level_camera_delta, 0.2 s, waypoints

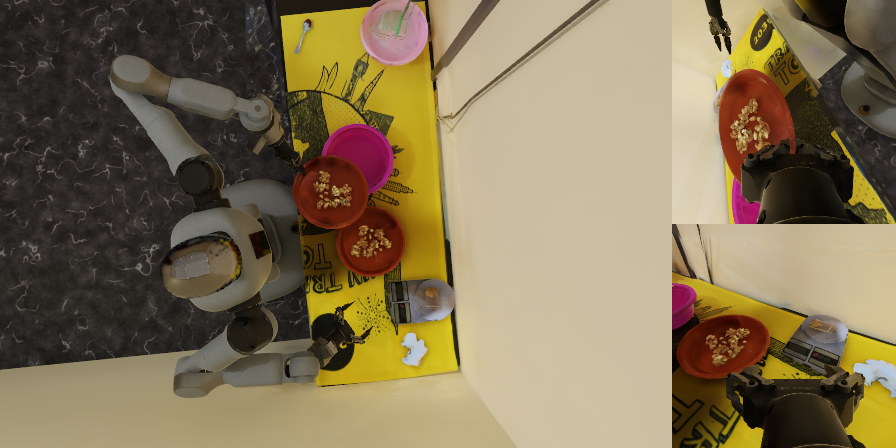R 95 1863 -361, 67 59 45, 58 -3 -82, 102. L -111 1840 110, 43 71 -56, -71 65 27, 9. Camera 1994, 0 100 -3, 100 0 0

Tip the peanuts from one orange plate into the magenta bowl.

L505488485486486513491
